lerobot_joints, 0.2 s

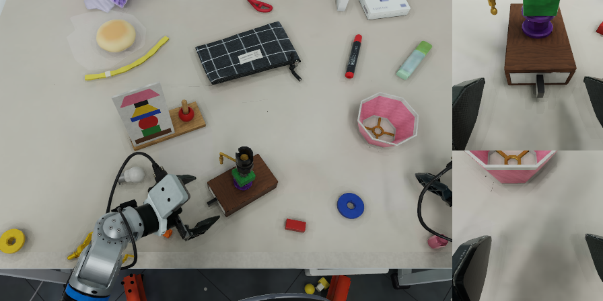R joints -15 -63 -19 27 18 30 61, 280 -403 52, 71 17 -68, 29 -95 7, 83. L joints -19 40 -11 -18 -21 32 -45, 287 44 46, 34 -83 -44, -92 -38 0, 83. Camera 76 32 671, 43 -7 -90, -15 -99 0
{"right_j1.pos": -14.6, "right_j2.pos": -63.0, "right_j3.pos": -18.6, "right_j4.pos": 26.8, "right_j5.pos": 18.5, "right_j6.pos": 30.5, "right_j7.pos": 60.7, "right_grip.pos": 100, "left_j1.pos": -18.9, "left_j2.pos": 39.6, "left_j3.pos": -11.3, "left_j4.pos": -18.2, "left_j5.pos": -20.9, "left_j6.pos": 32.4, "left_j7.pos": -45.2, "left_grip.pos": 100}

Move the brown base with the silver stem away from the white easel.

{"right_j1.pos": -14.6, "right_j2.pos": -63.0, "right_j3.pos": -18.6, "right_j4.pos": 26.8, "right_j5.pos": 18.5, "right_j6.pos": 30.5, "right_j7.pos": 60.7, "right_grip.pos": 100, "left_j1.pos": -19.7, "left_j2.pos": 38.5, "left_j3.pos": -13.0, "left_j4.pos": -18.8, "left_j5.pos": -20.2, "left_j6.pos": 33.1, "left_j7.pos": -44.5, "left_grip.pos": 100}
